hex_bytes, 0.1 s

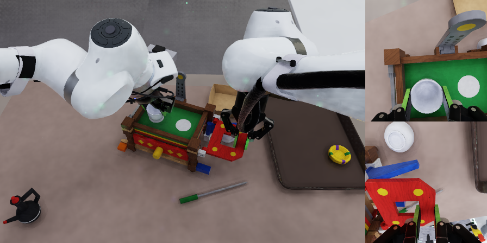R 158 625 429, -7 95 -29, 95 -3 -32, 26. L -76 589 521, 13 94 32, 93 0 -37, 53. Camera 743, 0 78 63, 100 0 0

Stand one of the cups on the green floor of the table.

800800800800800800FF4800800800800800800C7D
